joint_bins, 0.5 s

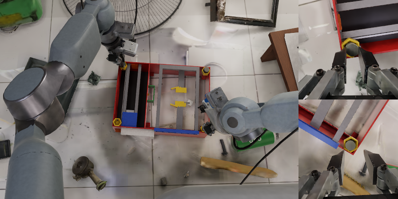R joints 15 50 -100 108 117 -19 41, 330 -142 145, 13 6 -99, 49 -87 1, 30. L joints 4 -76 45 -30 12 1 69, 576 152 110, -8 -16 -98, -98 21 5, 17. Camera 105 62 1183, 30 -1 -96, -2 -100 0

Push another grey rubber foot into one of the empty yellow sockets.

128 128 128 128 128 128 128 77 125 129 139 128 117 128 125 0
